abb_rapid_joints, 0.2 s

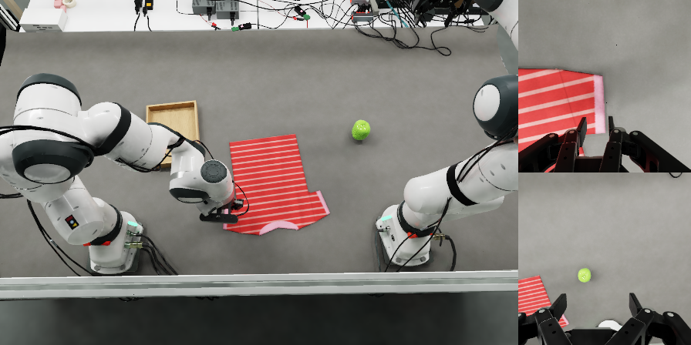R joints -1 -1 -1 -94 -1 87 5, 520 -536 459, -10 0 -99, -10 -100 1, 88. L joints -52 9 -25 -155 13 164 95, 66 128 39, -1 0 -100, 8 100 0, 35. Camera -275 21 1187, 39 -2 -92, -2 -100 1
T_ROB_R: MoveAbsJ [-0.6,-1.3,-1.4,-93.8,-0.6,86.5,5.2], vmax, fine, tool0;
T_ROB_R: g_MoveTo 88.3;
T_ROB_L: MoveAbsJ [-52.0,8.8,-25.2,-155.5,13.0,163.8,95.1], vmax, fine, tool0;
T_ROB_L: g_MoveTo 34.6;

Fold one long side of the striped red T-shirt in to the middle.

T_ROB_L: MoveAbsJ [-54.3,11.2,-22.3,-155.6,17.4,166.0,89.9], vmax, fine, tool0;
T_ROB_L: g_MoveTo 34.8;
